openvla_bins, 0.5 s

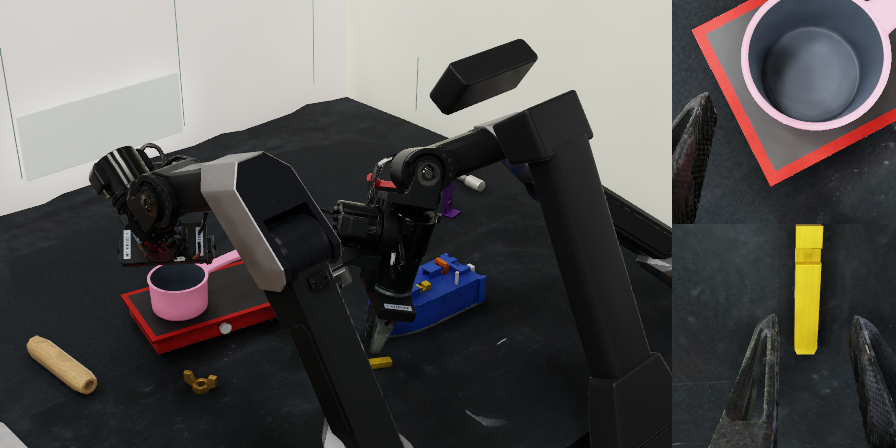R 52 153 1355, -25 87 43, -20 -48 85, 33. L -219 47 1340, -5 28 96, 100 -5 6, 93. Camera 843, 0 -87 -49

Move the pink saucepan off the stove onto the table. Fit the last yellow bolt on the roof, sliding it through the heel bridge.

128 128 128 128 128 128 93 125 129 137 130 131 132 255
